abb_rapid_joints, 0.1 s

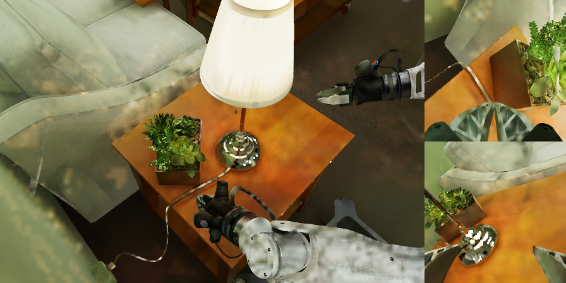R joints -76 -41 42 -92 75 4 7, 506 -75 162, 69 63 -36, 41 -75 -52, 81. L joints 85 -95 -130 -86 -30 49 -5, 516 386 100, 81 1 -59, 48 -58 66, 0. Camera 239 580 849, 43 -37 -82, -65 -76 0
T_ROB_R: MoveAbsJ [-75.7,-40.5,42.0,-91.7,74.8,3.9,6.9], vmax, fine, tool0;
T_ROB_R: g_MoveTo 81.2;
T_ROB_L: MoveAbsJ [84.6,-95.2,-130.3,-86.1,-29.9,49.2,-4.6], vmax, fine, tool0;
T_ROB_L: g_MoveTo 0.0;

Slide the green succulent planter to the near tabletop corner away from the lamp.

T_ROB_R: MoveAbsJ [-73.8,-42.6,39.8,-93.5,68.8,3.5,3.2], vmax, fine, tool0;
T_ROB_R: g_MoveTo 76.6;
T_ROB_L: MoveAbsJ [79.5,-95.2,-134.0,-81.7,-31.8,49.0,-1.8], vmax, fine, tool0;
